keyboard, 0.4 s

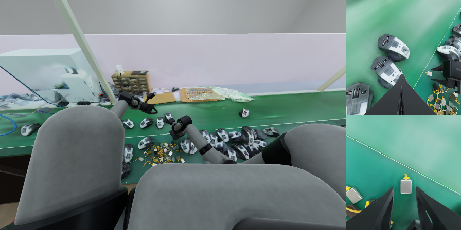R 25 618 387, -16 95 26, 83 -1 55, 35. L -118 497 512, 67 70 25, 65 -40 -64, 0. Base. Camera 636, 1 72 70, 100 -1 0

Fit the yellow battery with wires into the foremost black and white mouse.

R> d4 f5 w4 l1 x1
